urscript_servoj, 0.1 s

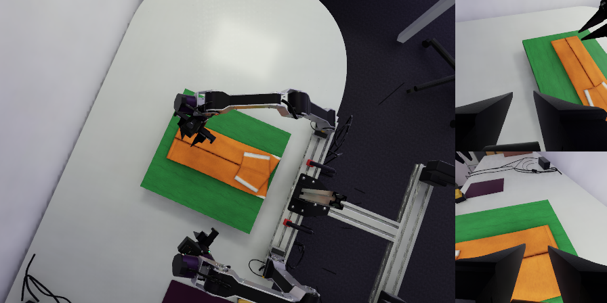R joints 20 128 113 -46 -32 -47, 473 -22 165, 20 63 -75, 96 -27 2, 39. L joints 5 79 74 -59 10 21, 326 283 231, 45 -14 -88, -33 -94 -2, 37. Camera 295 61 1222, 3 -9 -100, -93 -36 1
servoj([0.3476, 2.2349, 1.9720, -0.8055, -0.5629, -0.8130]) # right
rq_move(142) # right
servoj([0.0788, 1.3841, 1.2971, -1.0221, 0.1732, 0.3713]) # left
rq_move(149) # left

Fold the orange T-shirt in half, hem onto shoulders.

servoj([0.3061, 2.3697, 2.1196, -0.8484, -0.6222, -0.9257]) # right
rq_move(139) # right
rq_move(152) # left
